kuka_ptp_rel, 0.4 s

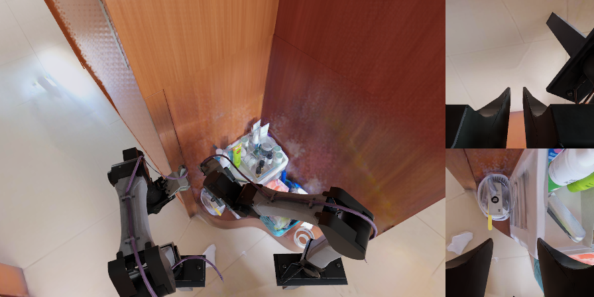R joints 60 88 52 -13 27 9, 248 55 332, 69 28 -67, 55 -81 23, 50. L joints 18 66 59 -82 15 80, 158 271 382, 10 -23 -97, -89 -46 2, 13. Camera -146 43 1160, 57 1 -82, -1 -100 -2

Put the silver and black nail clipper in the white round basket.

R: PTP_REL {A1 -8.90, A2 -5.14, A3 -4.58, A4 5.02, A5 -16.04, A6 -17.81}
R: GRIP(49.7)
L: GRIP(12.3)
